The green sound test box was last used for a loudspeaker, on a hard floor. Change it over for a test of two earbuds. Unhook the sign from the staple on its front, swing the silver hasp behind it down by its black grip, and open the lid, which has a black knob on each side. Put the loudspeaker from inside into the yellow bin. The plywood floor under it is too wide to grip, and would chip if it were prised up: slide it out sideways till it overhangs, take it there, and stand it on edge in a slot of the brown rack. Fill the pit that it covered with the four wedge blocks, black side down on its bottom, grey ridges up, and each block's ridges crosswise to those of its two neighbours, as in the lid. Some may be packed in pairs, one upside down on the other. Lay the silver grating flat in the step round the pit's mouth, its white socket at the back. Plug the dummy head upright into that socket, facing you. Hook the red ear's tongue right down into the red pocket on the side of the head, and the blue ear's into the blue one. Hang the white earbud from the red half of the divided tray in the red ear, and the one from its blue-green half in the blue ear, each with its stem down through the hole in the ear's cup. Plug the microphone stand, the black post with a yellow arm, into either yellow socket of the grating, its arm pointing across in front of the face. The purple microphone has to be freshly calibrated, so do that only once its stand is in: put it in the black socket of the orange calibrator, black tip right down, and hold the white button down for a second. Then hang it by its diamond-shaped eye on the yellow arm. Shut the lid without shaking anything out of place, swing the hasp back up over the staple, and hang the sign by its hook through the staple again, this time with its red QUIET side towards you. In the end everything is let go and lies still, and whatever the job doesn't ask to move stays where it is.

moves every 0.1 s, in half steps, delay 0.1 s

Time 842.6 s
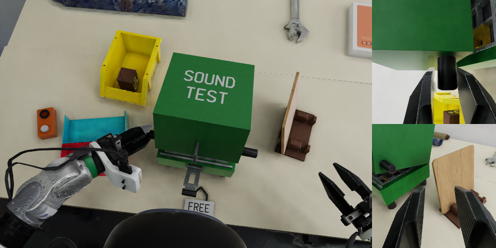C566 R563625287453518586588500548026e570611201 L482634305577525559495594467018e421622241

L493528495
L494524497
L494520499
L494522499
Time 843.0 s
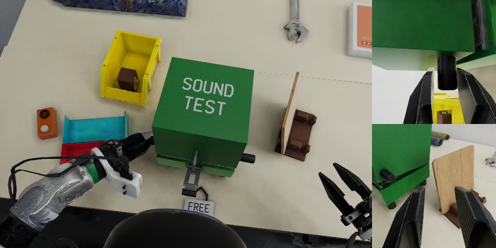C566 R563625287453518586588500548026e570611201 L482639303577526559494594466018e421623240

L494522499
L494520499
L496520498
L496516500
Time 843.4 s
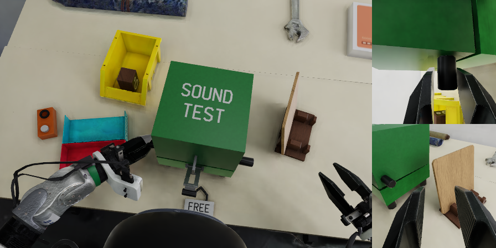C566 R563625287453518586588500548026e570611201 L482642303577526558494594466018e422624239

L496512500
L496506500
L496506500
L496506500
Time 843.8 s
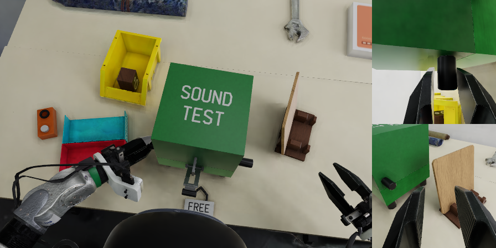C566 R563625287453518586588500548026e570611201 L482643303577525559494594467018e422625239

L496506500
L496506500
L496506500
L496506502
L496506500498496502528
L496506500498496502528
L496502500498498502518
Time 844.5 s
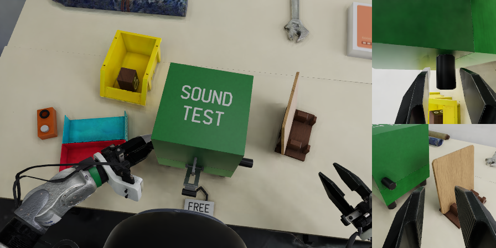C566 R563625287453518586588500548026e570611201 L482644303576526559494594466035e422625239

hold
L474488480
L450474462
L458430460504512502500
